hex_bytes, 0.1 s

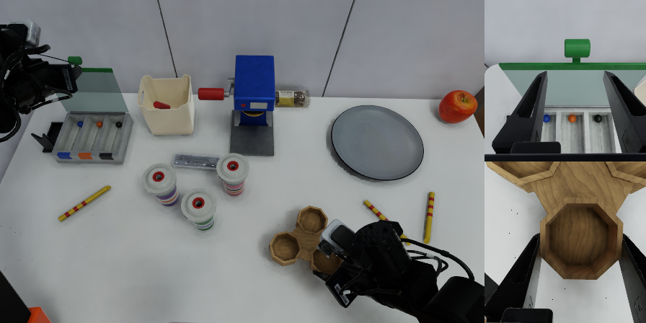R 163 602 128, -37 84 40, 73 0 69, 59. L -373 462 494, 2 50 86, 100 0 -2, 49. Camera 656, 0 86 50, 100 0 0

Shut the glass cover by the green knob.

804802804800800800CE0800800800800800800780
